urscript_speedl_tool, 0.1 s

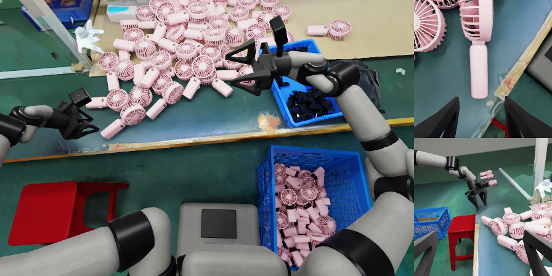R 57 370 335, -100 2 -8, -8 12 99, 88. L -390 559 278, 35 90 27, 62 0 -79, 45. Camera 678, -1 93 38, 100 2 0

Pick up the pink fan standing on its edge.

speedl(in_tool([0.000, 0.000, 0.000, 0.00, 0.00, 0.00]), a=5) # right
rq_move(1) # right
speedl(in_tool([-0.043, -0.013, 0.110, 0.00, 0.00, 0.00]), a=5) # left
rq_move(119) # left
